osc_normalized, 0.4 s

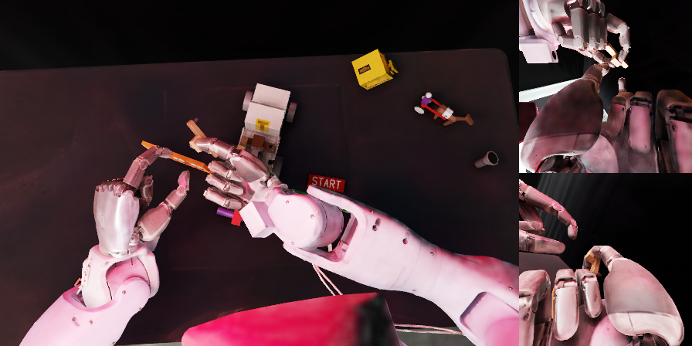R 444 99 252, 47 76 45, -12 -45 88, 10, tips -47 -80 195, -45 -98 196, -28 -75 101, -8 -76 93, 11 -84 84. L 411 137 255, 61 -78 -12, 73 50 46, 31, tips -49 75 196, -47 115 195, -28 79 97, -7 80 91, 12 87 82. Camera 240 24 946, 20 -2 -98, -11 -99 0

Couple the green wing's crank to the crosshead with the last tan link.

[0.000, 0.000, 0.000, 0.000, 0.000, 0.000, 1.00, 0.000, 0.000, 0.000, 0.000, 0.000, 0.000, 0.000, 0.000, 0.000, 0.000, 0.000, 0.000, 0.000, 0.000, 0.000, 0.027, -0.032, 0.000, -0.021, -0.011, 0.014, 0.32, 0.000, 0.000, 0.000, 0.000, 0.000, 0.000, 0.000, 0.000, 0.000, 0.000, 0.000, 0.000, 0.000, 0.000, 0.000]
